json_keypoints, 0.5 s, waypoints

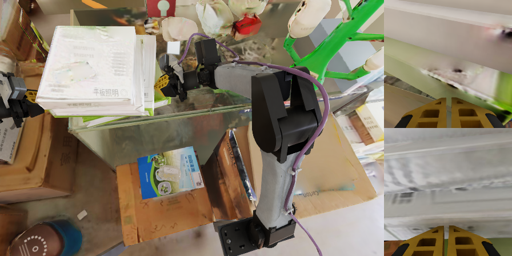R 469 -66 81, 15 92 -35, 98 -18 -5, 0. L 476 247 78, 29 -89 -36, -95 -31 -2, 0. Camera 96 -22 615, 37 -20 -91, -23 -97 12
{"right": {"points": [450.6, -176.7, 123.2, 459.3, -64.0, 81.6, 478.9, -67.7, 80.6]}, "left": {"points": [441.3, 353.4, 121.1, 466.9, 244.0, 77.6, 485.9, 250.2, 78.0]}}

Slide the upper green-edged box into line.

{"right": {"points": [458.2, -153.8, 134.3, 470.0, -40.9, 94.1, 489.6, -44.6, 94.5]}, "left": {"points": [432.1, 310.6, 123.9, 443.3, 197.7, 83.5, 462.9, 201.6, 83.0]}}
